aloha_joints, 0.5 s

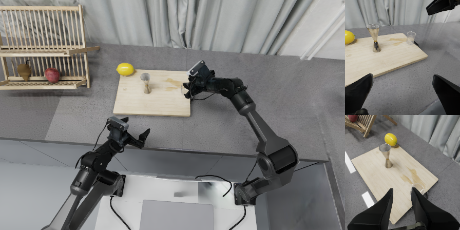R joints 28 94 -90 26 44 -33, 380 -6 207, 49 60 -63, 78 -63 1, 31. L joints -18 28 -25 -24 28 21, 196 189 144, 80 -44 -41, -45 -89 8, 100. Camera -119 39 872, 46 1 -89, 7 -100 2
[-0.314, 0.496, -0.439, -0.419, 0.492, 0.360, 1.00, 0.492, 1.637, -1.577, 0.446, 0.766, -0.579, 0.31]

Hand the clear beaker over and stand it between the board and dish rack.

[-0.314, 0.496, -0.439, -0.419, 0.492, 0.360, 1.00, 0.530, 1.674, -1.328, 0.095, 0.408, -0.099, 1.00]
